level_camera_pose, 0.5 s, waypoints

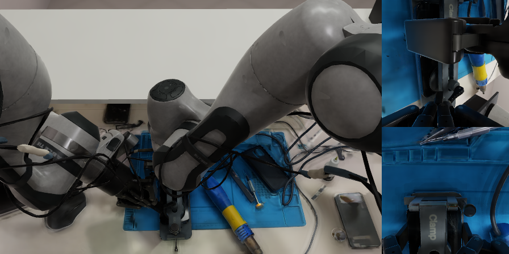R -43 828 483, 1 100 0, 100 -1 2, 78. L -77 777 392, 70 69 -18, 71 -71 3, 0. Camera 838, 0 77 64, 100 0 0
R489707371501600500600499502078 L481694348570569482571429503000

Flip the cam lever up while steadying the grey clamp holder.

R489707371500600500600500502038 L482692348570570482571430503000
